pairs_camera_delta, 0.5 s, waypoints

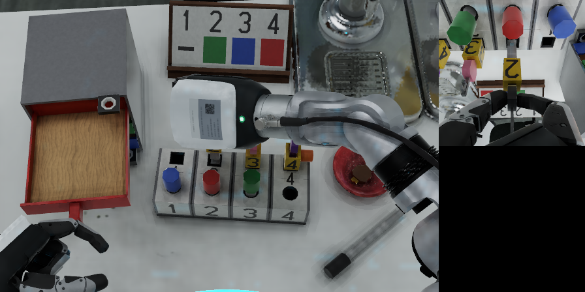R -7 -26 799, 6 -1 100, -100 -7 6, 9, tips 11 120 165, 7 149 172, -1 112 105, -22 117 102, -41 128 102. L -147 142 698, 97 10 23, -10 -68 72, 39, tips 13 106 164, 20 168 177, 17 111 102, 38 117 97, 57 126 94. Camera 843, -3 -48 -88

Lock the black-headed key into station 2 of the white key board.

R: position x=-1 y=+5 z=+9 rotation rx=-0.2 ry=+0.6 rz=-0.6 grip=-9 thumb thumb_x=+0 thumb_y=+0 thumb_z=+0 index index_x=+0 index_y=+0 index_z=+0 ring ring_x=+0 ring_y=+0 ring_z=+0 little little_x=+0 little_y=+0 little_z=+0 | L: position x=+0 y=+0 z=+0 rotation rx=+0.0 ry=+0.1 rz=+0.0 grip=+8 index index_x=+0 index_y=+0 index_z=+0 little little_x=+0 little_y=+0 little_z=+0
